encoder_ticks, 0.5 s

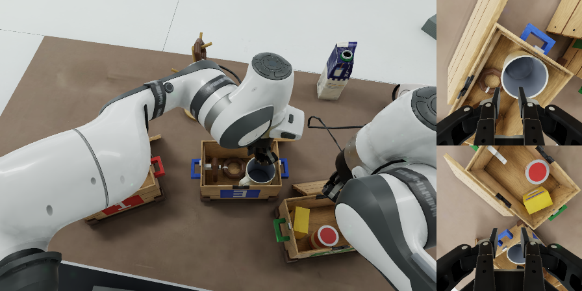R joints 23 -23 3 -131 0 115 147, 416 -201 256, 11 2 -99, -86 51 -9, 34. L joints -40 20 -6 -93 1 113 6, 497 -28 149, -2 -2 -100, -74 -67 3, 28. Camera 147 0 880, 44 9 -89, 19 -98 -1
2311,1792,2078,561,2046,3352,3722,34,1593,2281,1982,995,2056,3337,2111,28

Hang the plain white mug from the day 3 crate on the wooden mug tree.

2311,1795,2077,563,2054,3352,3718,34,1592,2308,1987,1017,2073,3339,2106,28
